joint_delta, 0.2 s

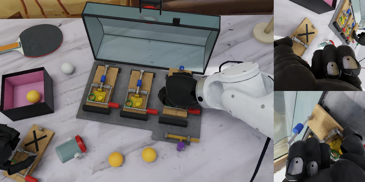R joints -42 -52 10 -76 -107 -26 -14, 519 -98 50, 55 -18 -81, -32 -95 -1, 63, tips -73 -90 192, -62 -172 207, -50 -116 104, -25 -109 113, -14 -107 107. L joints 38 -11 0 -86 133 4 68, 334 327 88, 41 -14 -90, -34 -94 -1, 74, tips -46 93 214, -31 181 219, -23 116 122, -2 109 119, 11 106 111. Camera 158 -5 698, 47 4 -88, 2 -100 -4

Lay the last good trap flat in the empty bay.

R495495497507496509500456t500500500i500500500m500500500r500500500 L500500500500500500500502t500500500l500500500
